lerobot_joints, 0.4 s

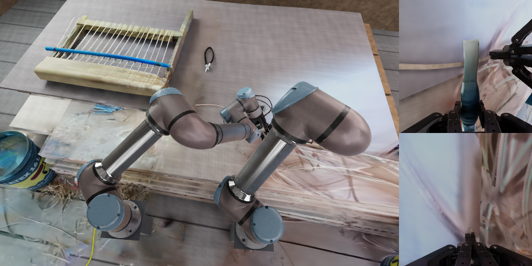R joints 51 -58 112 -140 -85 -118, 520 -494 54, 2 11 -99, -99 17 0, 2. L joints 38 -29 69 -144 -129 -212, 469 -389 60, -39 -53 -75, -28 -71 64, 31. Camera -82 -45 1107, 47 2 -88, 7 -100 1
{"right_j1.pos": 51.3, "right_j2.pos": -58.3, "right_j3.pos": 112.0, "right_j4.pos": -140.4, "right_j5.pos": -84.9, "right_j6.pos": -118.3, "right_grip.pos": 3, "left_j1.pos": 37.6, "left_j2.pos": -29.4, "left_j3.pos": 69.4, "left_j4.pos": -144.0, "left_j5.pos": -129.0, "left_j6.pos": -211.7, "left_grip.pos": 36}

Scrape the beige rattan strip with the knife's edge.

{"right_j1.pos": 45.9, "right_j2.pos": -60.0, "right_j3.pos": 112.8, "right_j4.pos": -140.5, "right_j5.pos": -87.4, "right_j6.pos": -123.4, "right_grip.pos": 0, "left_j1.pos": 37.5, "left_j2.pos": -28.6, "left_j3.pos": 69.1, "left_j4.pos": -144.6, "left_j5.pos": -128.9, "left_j6.pos": -211.8, "left_grip.pos": 0}
